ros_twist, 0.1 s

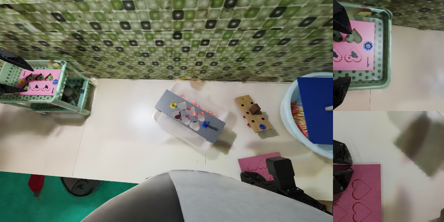R 41 -253 14, 20 4 -98, 22 -98 1, 10. L 337 572 233, 2 -36 -93, -100 -2 -2, 74. Camera 144 44 607, 26 8 -96, 6 -100 -6

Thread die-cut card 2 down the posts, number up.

right_twist: {linear: {x: -0.019, y: -0.034, z: 0.009}, angular: {x: 0.07, y: -0.03, z: 0.14}}
right_gripper: {position: 0.000}
left_twist: {linear: {x: 0.000, y: 0.000, z: 0.000}, angular: {x: 0.00, y: 0.00, z: 0.00}}
left_gripper: {position: 0.074}
